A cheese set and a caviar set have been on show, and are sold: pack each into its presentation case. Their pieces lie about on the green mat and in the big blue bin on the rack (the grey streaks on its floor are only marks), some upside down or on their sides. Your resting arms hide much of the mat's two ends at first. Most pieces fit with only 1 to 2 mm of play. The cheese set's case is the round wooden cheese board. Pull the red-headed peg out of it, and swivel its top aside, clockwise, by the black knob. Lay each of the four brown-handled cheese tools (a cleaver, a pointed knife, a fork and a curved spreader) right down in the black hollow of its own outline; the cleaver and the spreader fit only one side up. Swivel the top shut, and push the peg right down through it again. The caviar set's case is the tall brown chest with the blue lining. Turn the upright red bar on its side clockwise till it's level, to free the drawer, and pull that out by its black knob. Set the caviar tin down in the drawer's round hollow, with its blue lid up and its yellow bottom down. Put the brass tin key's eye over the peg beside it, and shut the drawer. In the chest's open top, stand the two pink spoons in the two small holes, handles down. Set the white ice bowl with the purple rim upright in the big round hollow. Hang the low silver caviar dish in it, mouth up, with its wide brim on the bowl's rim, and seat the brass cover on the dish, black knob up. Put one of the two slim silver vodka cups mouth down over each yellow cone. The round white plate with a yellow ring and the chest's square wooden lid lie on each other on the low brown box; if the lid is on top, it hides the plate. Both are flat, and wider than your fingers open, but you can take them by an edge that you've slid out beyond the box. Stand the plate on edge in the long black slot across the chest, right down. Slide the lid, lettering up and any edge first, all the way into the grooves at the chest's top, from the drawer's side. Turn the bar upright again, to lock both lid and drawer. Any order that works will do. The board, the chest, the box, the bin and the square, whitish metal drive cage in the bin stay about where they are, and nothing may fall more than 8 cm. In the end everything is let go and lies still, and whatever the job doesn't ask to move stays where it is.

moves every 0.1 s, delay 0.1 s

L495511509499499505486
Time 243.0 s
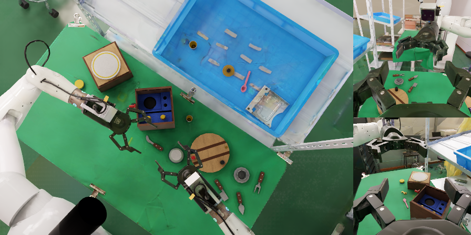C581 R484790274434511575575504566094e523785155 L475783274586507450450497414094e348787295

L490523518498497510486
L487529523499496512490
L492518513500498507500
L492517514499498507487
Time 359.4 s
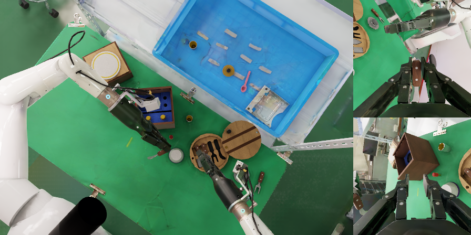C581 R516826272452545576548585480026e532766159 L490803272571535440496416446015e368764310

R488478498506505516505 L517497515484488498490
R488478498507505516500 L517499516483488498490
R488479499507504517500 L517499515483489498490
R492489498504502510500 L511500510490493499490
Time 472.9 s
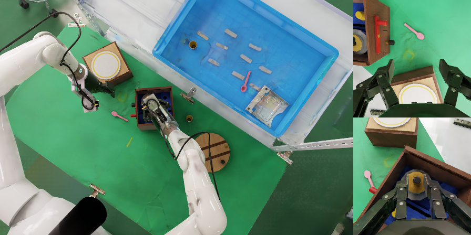C581 R464851328461570559584502554027e519770216 L421841324516598490402514485078e366727308

R502477501
R502492501
hold
hold
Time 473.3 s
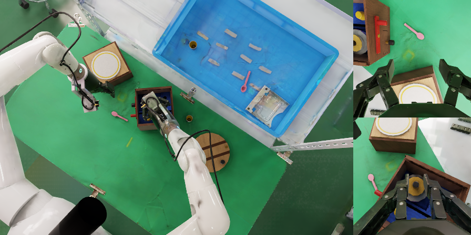C581 R465843328461570560584501554027e521766216 L421841324516598490402514485078e365727308

hold
L510495495497497494500
L520491491495493487500
L524490490493491484493
L523490490492492484493
L524489491492492484491
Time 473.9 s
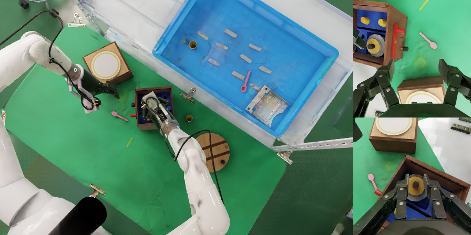C581 R465844328461570560584501554027e521766216 L429838320533593485407529476074e356731307

L523489491492491484495
L523489490492491484493
L523489491492492485495
L523489491491492485493
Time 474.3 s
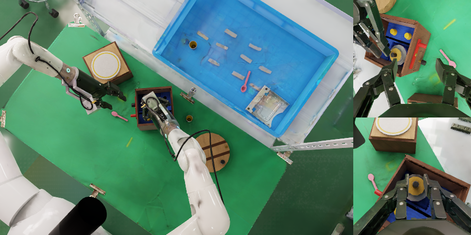C581 R465844328461570560584501554027e521766216 L439833316555581480420545462066e346738305

L523489491490492484500
R514497494499500500511 L518491493492493487494
R527495488498500500511 L515492496493493490500
R536493486498501500508 L515492495494494490500
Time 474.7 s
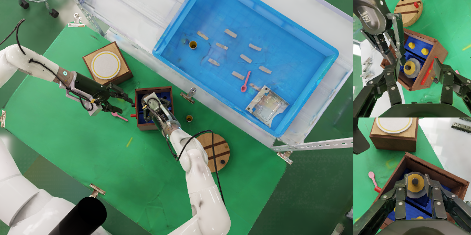C581 R468843326460571558584501555033e522765215 L447829312572566478434555449059e340746303

R523495490 L509496497496496494500
R523495490499502501511 L508495497495496494500
R528494488499501500511 L513492496494496492500
R536493486499502500507 L513494495493495491500
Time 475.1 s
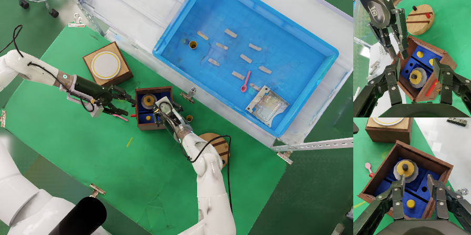C581 R478841321461572557584503554043e525763210 L452827310580556477443557441058e337750301

R523494491 L509495498496496494500
R523497490500502500500 L508496498495496495492
R528498487500502500500 L512493497494495492492
R536500484499503500500 L513494495493494491494
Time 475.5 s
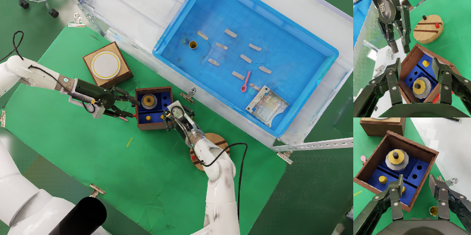C581 R489839317462572558585503553047e528762205 L457825308586546478452558434054e336754300

R523500490 L508496497495496495500
R519509491499503500500 L509495498495497495500
R522517490498504499500 L513492497494496492500
R528524487497505499500 L514493494492495491500
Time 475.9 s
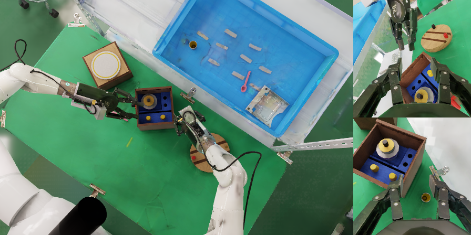C581 R499841312464573558587503549047e530762201 L462822306591535480462557427050e335759299

R518515493499503499500 L509496496494496495500
R510521495499503499500 L503499499484495501500
R509530496498503498500 L501499501473492505500
R510536494497503498500 L500500500471492506500
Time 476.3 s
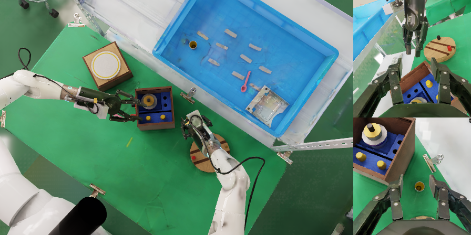C581 R506850310469575558589503545047e530765199 L465821305594528481470542414050e336762299

R505524497498502499500 L500499500481495504500
R502520499499502500500 L500500500484496504500
R503519499499502499500 L500500499483496504500e499502499
R503520498 L500499500486496503500e498503498
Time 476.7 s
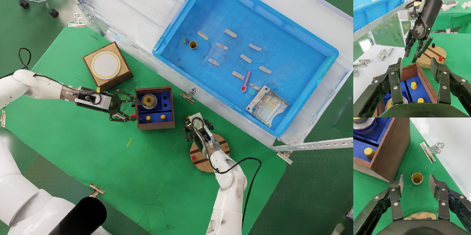C581 R509859308472577557591503541047e529769199 L465820305594529480476511404050e336761299

R501515499499501499500 L500500500489497502500
R501512500 L499500501491497502500
R500510500500501499500 L499501500492498502500
R500509500 L500500500493498502500
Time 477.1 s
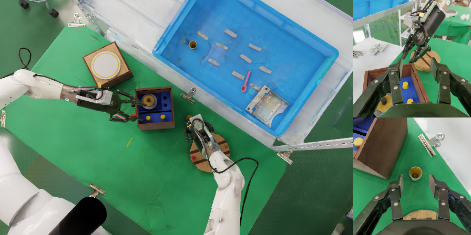C581 R510865308474578556592502540047e528771199 L465820305594528480480495402050e336762299

R500508499 L500500501494498502500
R502509499499501499500 L500500500494498501500
R501508500 L499500501494498501500
R499505501 L499501500496499501500
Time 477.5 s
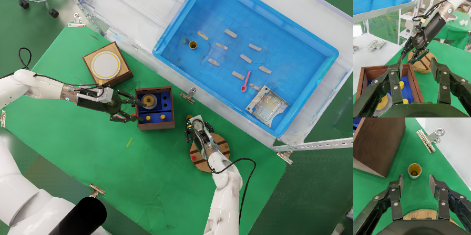C581 R511868307475579556592502538047e528773199 L465820305594528480483485403050e336761299

R499503501
hold
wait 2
R496509508
R492518514
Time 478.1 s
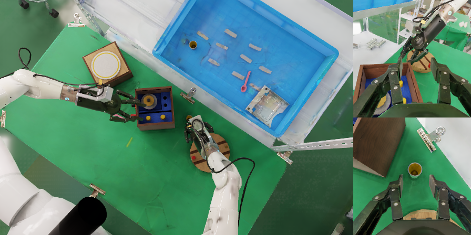C581 R511870308476579556592501538047e527774200 L465820306594528480484483403050e336761299

R488521515
R489518514
R493510509
R495503504500500501468
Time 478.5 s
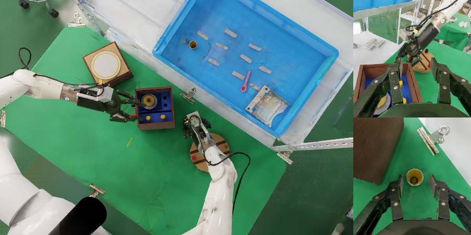C581 R509877313476579556592501538047e523777205 L465820306594528480484483403050e336761299

R498500501500500501468
R499500500500500500478
R498501500500500500487
R500501500500500500487
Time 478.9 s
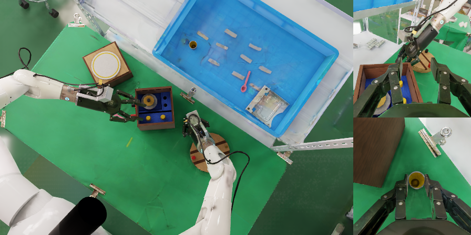C581 R508877313475579556592502538029e522778206 L465820306594528480484483403050e336761299

R501501499500500500487
R500485499
R499469499
R504474502
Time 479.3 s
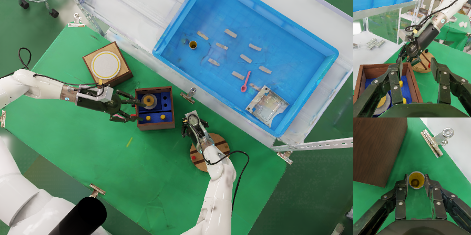C581 R507874313475579555592503538029e523777206 L465820306594528480484483403050e336761299

R505490501
R502500499
hold
hold
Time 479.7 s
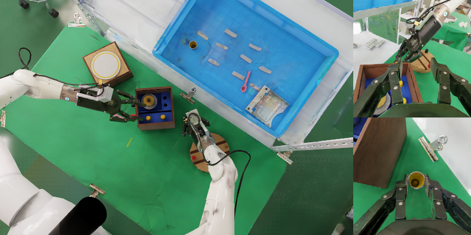C581 R508870313475579556592502538029e525774205 L465820306594528480484483403050e336762299

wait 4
L500500500519505496500
L500500500538510492500
R500500500495518513490 L499501501544512491500
R500500500490536525490 L499501502544512491500
R500500499488541529490 L499501502544512490500
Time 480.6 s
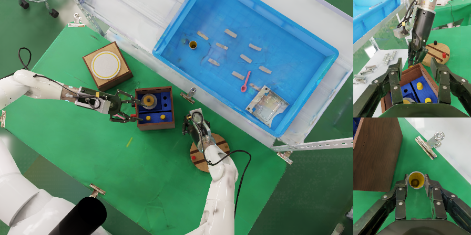C581 R508870313475579556597516519029e525773205 L465820305594529481471537412050e335763298

R501499500488540529490 L499501500544512490500
R502499500488540528490 L499501500543512491500
R500499500488540529490 L500500500544512490500
R502487493494522516490 L500500501537510492500e496510494
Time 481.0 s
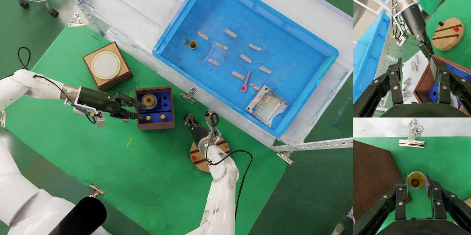C581 R508870312476579556573553457029e525772204 L465822305595528482468586461050e334766297

R507476484498505504490 L500501499528508494500
R513470479 L500500499528507494500
R512479485 L500501499518505496500
R505479485500502503490 L499500501518505496500
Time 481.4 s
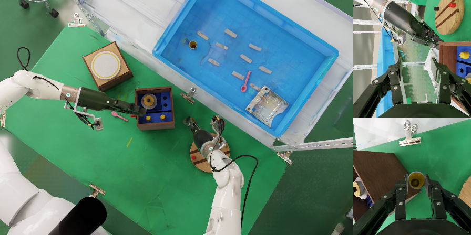C581 R510862307475579556563557447029e529767199 L465822306595526483474596505050e333769296

R498473482500503506490 L499500501526507494500
R499468480500505507490 L500500499529508494500
R502479487500503504490 L500500500517505496500
R494480489500504509490 L499492493510507501500
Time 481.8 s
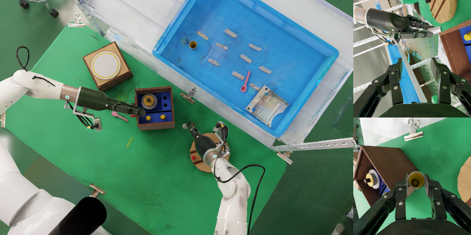C581 R509852300472577557556561444029e532763191 L464822306595525483483590539050e334769295

R483474487499507516490 L497485486510512505500
R479472485499508519490 L497478485513515505500
R478474485498507519490 L496481486513515506500
R477475485498507519490 L497481484513515506500
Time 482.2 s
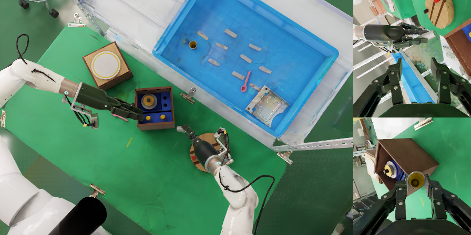C581 R502842295460571559537571440029e534762185 L464816302590534472486583554050e337764299

R477474486498507519490 L496482484513515505500
R477475485497507519490 L496482483513515506500
R476474485497506519490 L496482483513515506500
R476473485497505519490 L497481484514515506500
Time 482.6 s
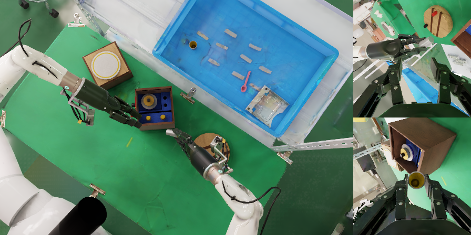C581 R492831290448561560511575435029e534763179 L462808295579547461492571570050e344755305

R476473485497505519490 L497482485513514506500
R476474485497504519490 L497482485513514506500
R477475485497503519490e497510487 L496485485513513506500
R486484490498502512490 L498490490509509504500
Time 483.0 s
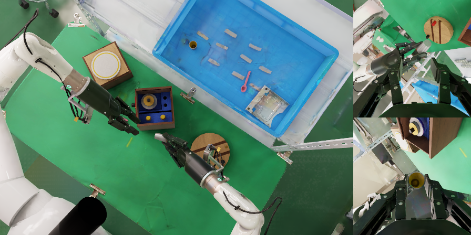C581 R481819284437547561487572431029e534764173 L461800289566561456502556583050e354744309

R487487491497501511490 L498492491508508504500
R484483491497501513490 L497493491508508504500
R485482491498501512490 L498490490508509503500
R492491494499501507490 L498496496505505503500e509477497
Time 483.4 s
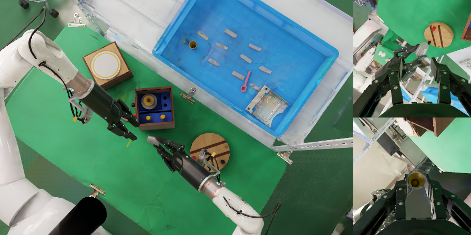C581 R475813281431538561474566429029e533767170 L460796285557570456510547588050e362735309

R493493495499501506490 L499499496504503503500e506477496
R492491495498500506490 L500499496504503503500
R493491495498500506490 L500498495504504502500
R494492496499500505490 L499500497503503502500
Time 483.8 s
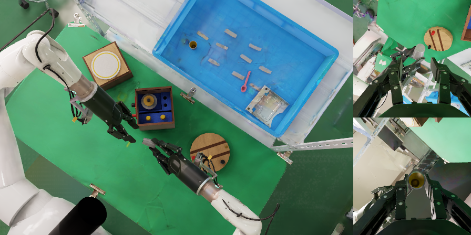C581 R471809278428533560468562428029e533768169 L460795283551575458513542590050e366728308

R495494497499501505490 L499501498503503502500
R496495497499501504490 L500500497503503502500e505484495
R496495497499500504490 L500499497503502501500e503482494
R496494498499500504490 L501498498502502501500
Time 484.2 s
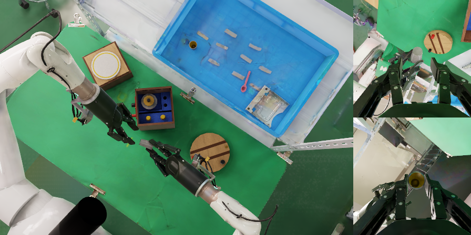C581 R469806277426530560464559427029e533768168 L459795282547578459516538591050e369724307

R496495498499500503490 L500500498
R497498499
Le499494498
Le499494498
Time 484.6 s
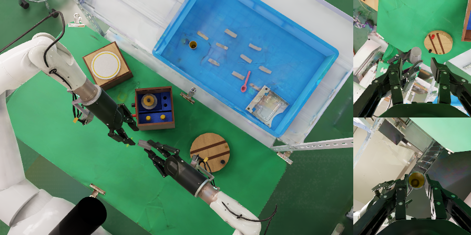C581 R468805276425528560463557427029e533769168 L459795282546579459517537591050e370721307

hold
hold
hold
L503507496
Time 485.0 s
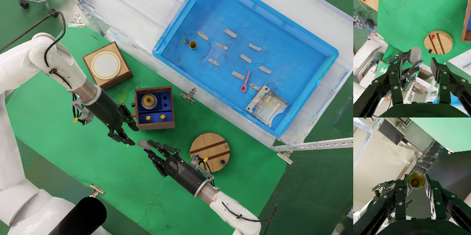C581 R468805276425528560463557427029e533769168 L459795281546579459517537591050e370720306

L506513494
L506515494
L504512496500500501500
L503509497e502496499
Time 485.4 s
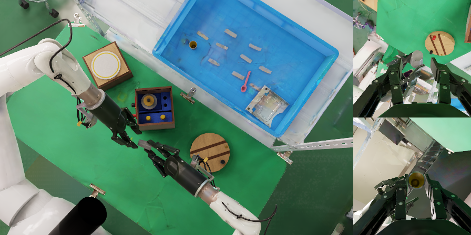C581 R468805276425528560463557427029e533769168 L461799279546579459518537591050e370721307

L503508497e501495498
L504506497
L503506497
L503506497
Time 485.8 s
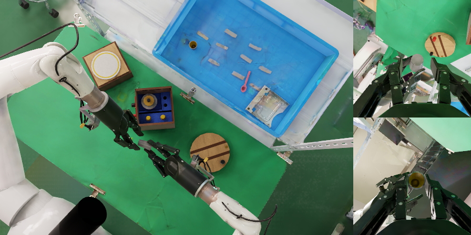C581 R468805276425528560463557427029e533769168 L463802278545579459518537591050e371721307

L502507498
L502505499500500500461
L500503500500500500461
L500501501500500500472
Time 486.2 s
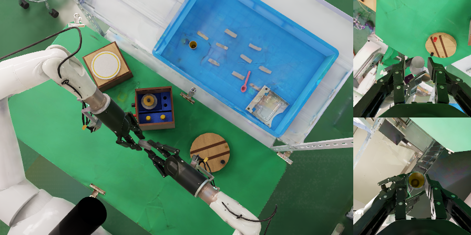C581 R468805276425528560463557427029e533769168 L464804277545579459518537591032e371722307

L499500500500500500488
L499500500500500500488
L499500499500500500488
hold
hold
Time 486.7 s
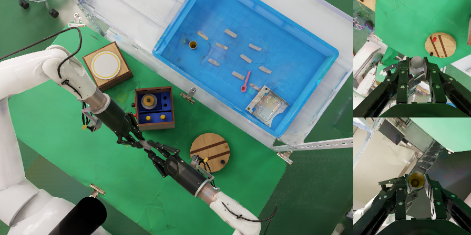C581 R468805276425528560463557427029e533769167 L464804277545579459518537591024e371721307

hold
hold
R501500500500500500521
R501500500500500500521
R500500500500500500517
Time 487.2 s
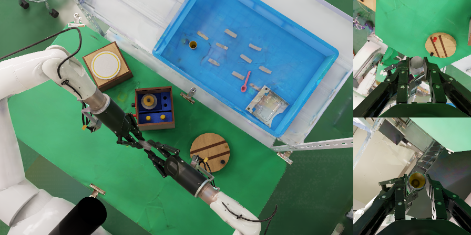C581 R468805276425528560462557427039e533769167 L464804277545579459518537591024e371721307

R499499499500500500505 L501500502
L501500502
hold
hold
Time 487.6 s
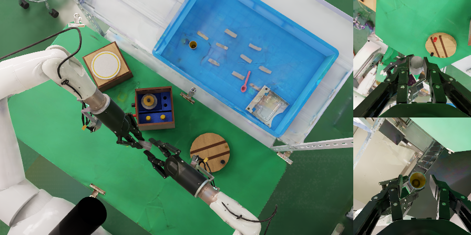C581 R468805276425528560462557427049e533769167 L464804277545579459518537591024e371721307

R506498496
R512496491
R513495490
R511496491
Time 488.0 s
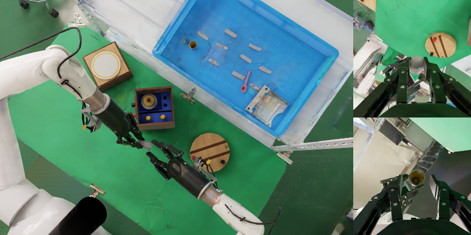C581 R471804274425528560462556427049e533768166 L464804277545579459518537591024e371721307

R508496492
R507496494
R506497495
R505497495
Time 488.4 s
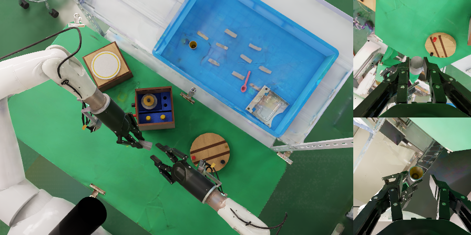C581 R474803272425528560462556427049e533767165 L464804277545579459518537591024e371721307

R505498495
R506497495
R504498497
R501499498
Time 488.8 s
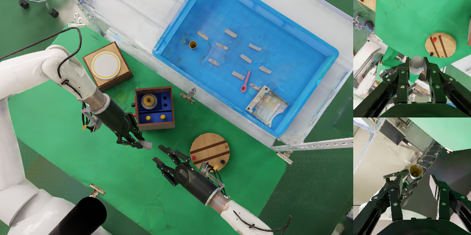C581 R476802270425528560462556427049e533766165 L464804277545579459518537591024e371721307

hold
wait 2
L500500500491482509490
L500500500482465518490
R506506497501498493500 L501499500479461520490
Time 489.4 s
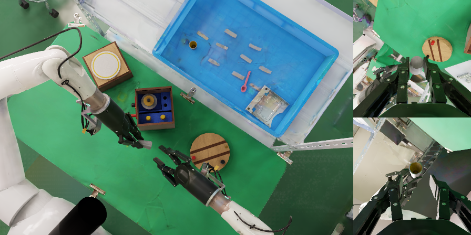C581 R477802270425528560462557427049e533766165 L463804277545580460496547588024e371720306

R512513495502495485500 L501499500479460520490
R517516495503494481500 L501499500479460521490
R516515495502494481500 L501498499479460521490
R516515495502493482500 L502499500480460521490
